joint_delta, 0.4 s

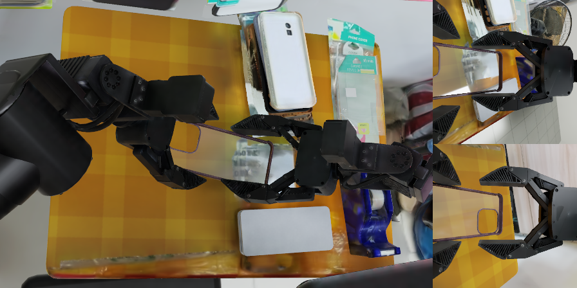R joints -4 -66 32 -138 -35 32 25, 298 -55 110, 19 76 -62, 97 -25 -1, 77. L joints -23 40 -41 -122 5 35 -69, 305 -20 116, -20 -74 -64, -97 26 0, 90. Camera 154 194 903, 19 -27 -94, -6 -96 27

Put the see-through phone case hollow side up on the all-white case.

R536446471501474449495490 L505539559443544546490508
